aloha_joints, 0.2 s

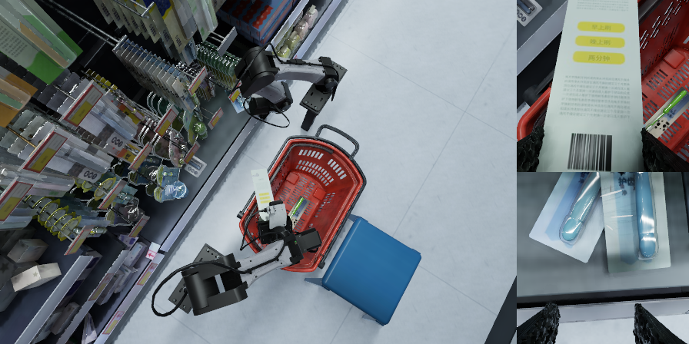R joints 49 149 25 53 25 49, 208 -276 236, 52 -7 -85, -8 -100 3, 50. L joints -127 105 57 -45 -35 -80, -93 113 448, 48 -31 -82, -71 -69 -16, 58. Camera -89 173 1488, 11 -16 -98, -84 -55 0
[-2.214, 1.824, 0.991, -0.782, -0.615, -1.388, 0.61, 0.860, 2.599, 0.431, 0.925, 0.444, 0.864, 0.53]

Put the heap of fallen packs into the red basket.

[-2.232, 1.820, 1.021, -0.598, -0.617, -1.077, 0.56, 0.731, 2.704, 0.404, 1.184, 0.488, 0.750, 0.53]
